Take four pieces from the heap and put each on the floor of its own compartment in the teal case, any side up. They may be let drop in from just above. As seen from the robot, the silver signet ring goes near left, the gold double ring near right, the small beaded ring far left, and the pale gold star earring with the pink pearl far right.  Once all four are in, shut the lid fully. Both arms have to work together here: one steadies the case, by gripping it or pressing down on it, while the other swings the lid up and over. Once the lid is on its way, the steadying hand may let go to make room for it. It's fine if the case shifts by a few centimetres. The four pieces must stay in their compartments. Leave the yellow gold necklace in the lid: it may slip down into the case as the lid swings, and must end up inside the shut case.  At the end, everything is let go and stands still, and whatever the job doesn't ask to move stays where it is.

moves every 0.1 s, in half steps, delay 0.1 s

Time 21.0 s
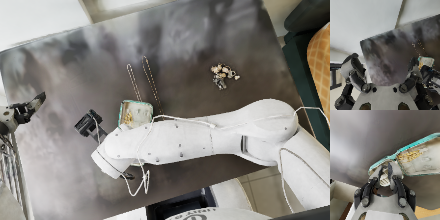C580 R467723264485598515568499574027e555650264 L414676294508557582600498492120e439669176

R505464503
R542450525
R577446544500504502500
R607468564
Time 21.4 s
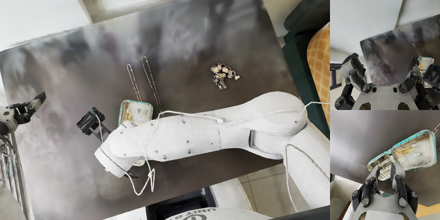C580 R475715268485598515568499573030e563647268 L414676294508557582600498492120e439669176

R615488566502504502500
R625502568
R623500566502504500500
R623500566
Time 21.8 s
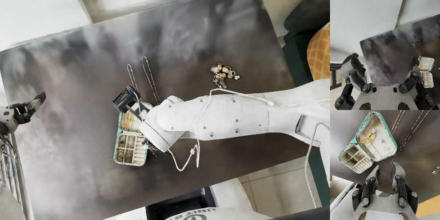C580 R496714280485597517569499572030e584644271 L414676294508557582600498492120e439669176

R624502564500504500500
R625502566500506502500
R625502566500506502500
R625502566500506500500
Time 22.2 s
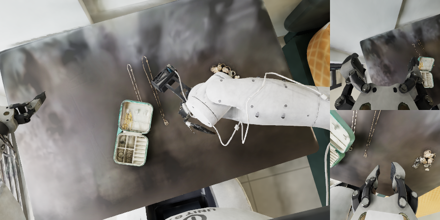C580 R523715294484597517571499571030e608639267 L414676294508557582600498492120e439669176

R625502566502506500500
R625502566502506500500
R629502567500508500500
R609516559500508500500e544490464
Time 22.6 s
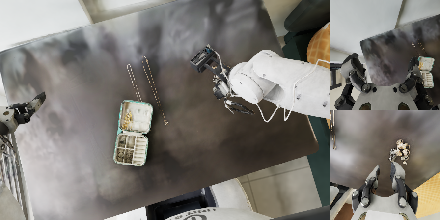C580 R545716305484597518572499570030e622634261 L414676294508557582600498492120e439669176

R592532551502506500500e526502471
R552540525
R527536509
R502518500
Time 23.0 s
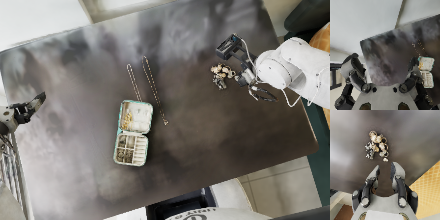C580 R559722314484597519574499568030e627633256 L414676294508557582600498492120e439669176

R500508498
hold
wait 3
R498510502
R495518505
